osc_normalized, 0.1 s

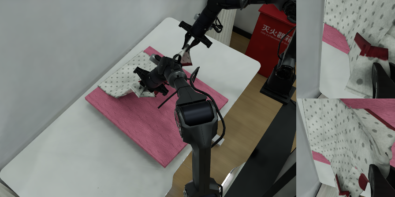R 355 -160 308, 26 35 -90, -96 -4 -29, 12. L 392 73 267, 48 1 -88, -87 -14 -48, 12. Camera -43 617 1222, 34 -44 -83, -80 -60 -1

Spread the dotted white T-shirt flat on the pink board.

[-0.044, -0.003, -0.037, 0.001, 0.055, 0.004, 1.00, -0.043, -0.002, -0.034, -0.017, 0.057, -0.008, 1.00]
